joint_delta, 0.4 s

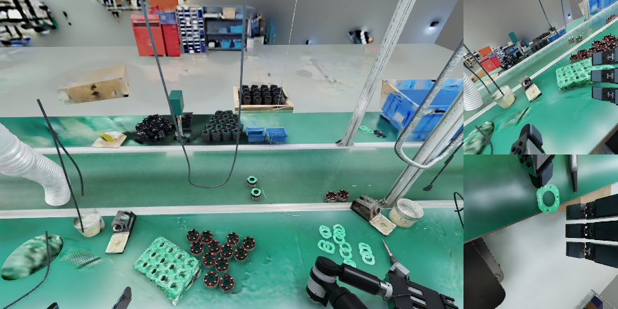R joints 102 -91 -76 -48 98 -121 -66, 223 -529 17, -10 4 -99, 88 47 -7, 56, tips -114 -59 135, -117 -123 136, -94 -143 136, -69 -160 129. L joints -9 -65 -158 134 -116 -81 -17, 219 409 141, 89 29 -35, 30 -95 -3, 114, tips -111 41 144, -161 174 130, -136 197 130, -109 215 122. Torso joints 27. Base. Camera 41 2 816, 75 0 -66, 0 -100 0

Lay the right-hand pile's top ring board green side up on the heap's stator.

R503500502512504503511499t500500500i500500500m500500500r500500500 Lt500500500i500500500m500499500
